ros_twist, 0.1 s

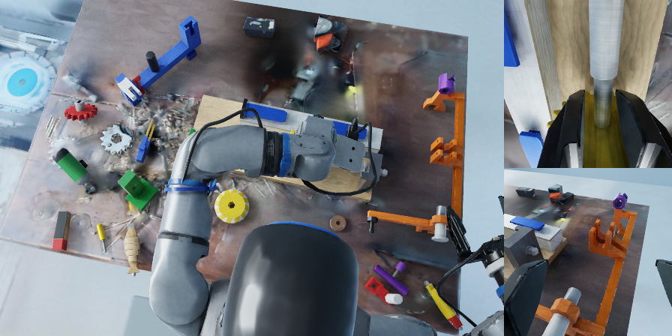R 231 -274 144, 89 37 -26, 37 -93 -2, 82. L 296 -3 62, 17 -1 -99, -98 5 -17, 22. Camera -1 41 859, 31 6 -95, 19 -98 0

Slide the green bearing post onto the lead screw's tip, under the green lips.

right_twist: {linear: {x: 0.000, y: 0.000, z: 0.000}, angular: {x: 0.00, y: 0.00, z: 0.00}}
right_gripper: {position: 0.082}
left_twist: {linear: {x: 0.000, y: 0.000, z: 0.000}, angular: {x: 0.00, y: 0.00, z: 0.00}}
left_gripper: {position: 0.023}
